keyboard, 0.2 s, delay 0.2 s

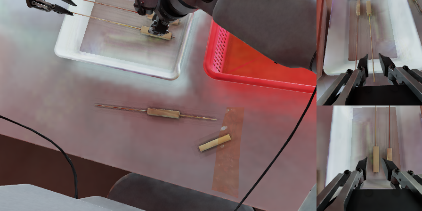R -198 753 362, -49 86 15, 28 0 96, 33. L -435 754 439, 55 82 -15, -27 0 -96, 23. Camera 845, -23 95 19, 97 24 0

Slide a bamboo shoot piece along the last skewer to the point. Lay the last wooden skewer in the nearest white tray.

R> d4 s37 q2 L> d28 f1 s45 k1 q1 l2 z3
